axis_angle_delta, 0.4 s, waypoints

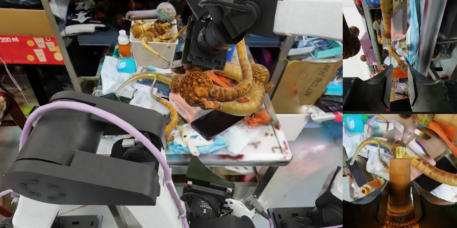R 317 -34 202, 72 12 -68, -5 -98 -21, 40. L 131 -27 50, 95 -28 -15, -14 3 -99, 27. Camera -159 51 550, 67 -4 -74, -4 -100 2

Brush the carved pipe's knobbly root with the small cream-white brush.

right position: 0.0 0.0 0.0; gripper: 0.0
left position: 2.1 -0.4 -1.8; rotation: -0.84 -0.13 0.52 3.7; gripper: 2.8
